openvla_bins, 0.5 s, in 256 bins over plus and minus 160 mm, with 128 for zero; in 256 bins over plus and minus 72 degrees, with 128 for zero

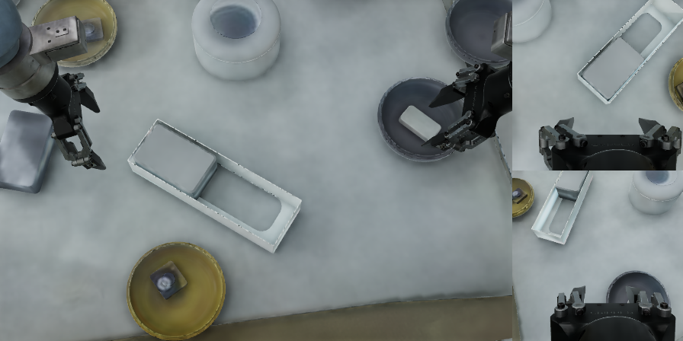R 234 -61 921, -41 23 88, 24 -91 34, 59. L -222 -45 982, 25 37 89, 19 88 -43, 93. Camera 1011, 0 -35 -94

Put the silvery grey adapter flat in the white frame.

128 128 128 128 128 128 148 61 133 134 131 97 63 229
